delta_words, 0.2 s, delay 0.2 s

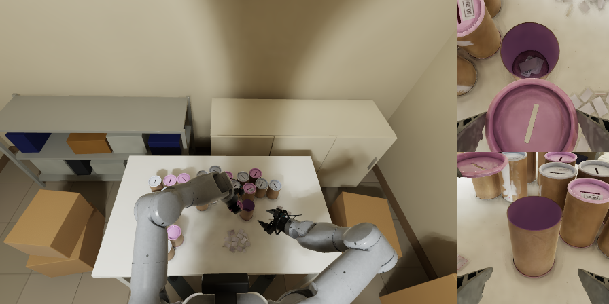R 210 1086 502, -62 54 58, 68 0 73, 68. L 66 1049 537, 32 94 13, 39 0 -92, 70. Camera 1208, 2 77 64, 100 -3 0

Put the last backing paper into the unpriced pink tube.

R right 7 down 10 near 7 tipaway 3 tipleft 3 open 15 L right 1 tipaway 0 close 15
